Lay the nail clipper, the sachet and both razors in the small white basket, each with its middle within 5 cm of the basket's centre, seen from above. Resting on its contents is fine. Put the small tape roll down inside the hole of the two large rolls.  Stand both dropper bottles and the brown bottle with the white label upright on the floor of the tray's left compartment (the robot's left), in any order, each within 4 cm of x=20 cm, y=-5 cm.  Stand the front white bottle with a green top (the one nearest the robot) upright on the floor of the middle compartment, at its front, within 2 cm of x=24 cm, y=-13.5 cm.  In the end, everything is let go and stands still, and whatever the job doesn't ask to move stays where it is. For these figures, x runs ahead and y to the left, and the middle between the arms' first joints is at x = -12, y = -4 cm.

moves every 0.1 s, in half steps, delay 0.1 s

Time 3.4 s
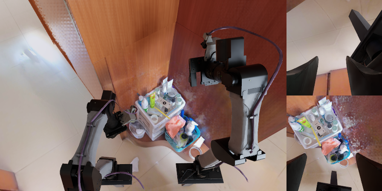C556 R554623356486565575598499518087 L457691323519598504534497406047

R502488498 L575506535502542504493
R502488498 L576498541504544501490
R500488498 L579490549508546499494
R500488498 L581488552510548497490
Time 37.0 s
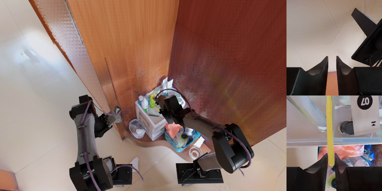C556 R531717358477582553577483561011 L441694321523597510546498411013

R500498500500500500491
R500498500500500500491
R500498500500500500491
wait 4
R501486494
R502472488502498502491
R506446471
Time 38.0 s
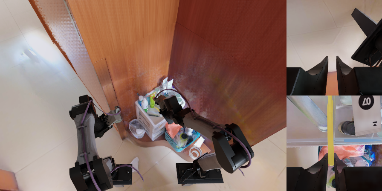C556 R531717357477582552577483561010 L441694321523597510546498411013

R505422461506496503491
R491406457511500505491
R477398461513504506491
R452412468515508508491
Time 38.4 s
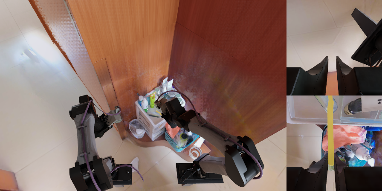C556 R533710347478585549574482565010 L441694321523597510546498411013

R434428476517514510491
R439448481515516510491
R439462481513520510491
R433470482515520508491
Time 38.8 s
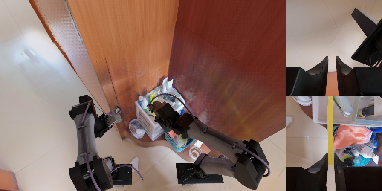C556 R523702340476582553573479565010 L441694321523597510546498411013

R427474481515518508491
R426488487515520510491
R425498495513520510491
R438500504511518511491
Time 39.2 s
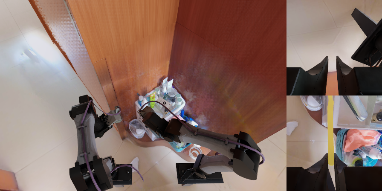C556 R511703334478579557574476562010 L441694321523597510546498411013

R447514515511516511491
R450528522510514513491
R456542522507510509491
R468562516502508504491
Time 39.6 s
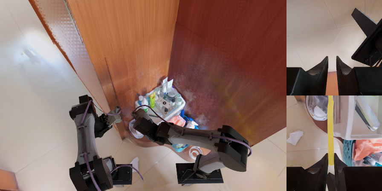C556 R502708336477575561578477558010 L441694321523597510546498411013

R473574513502506500491
R477580513499506496491
R480582515499506496491
R480580519
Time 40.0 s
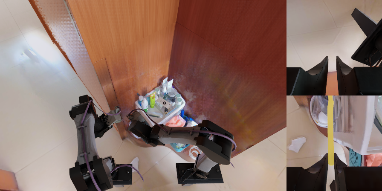C556 R495720338477575562579477557010 L441694321523597510546498411013

R482580520
R487580524
R487580526
R488578530
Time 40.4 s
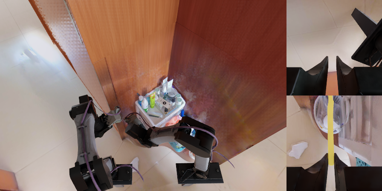C556 R490734341477575562579477557010 L441694321523597510546498411013

R490576530
R487564528
R483550526
R479536525
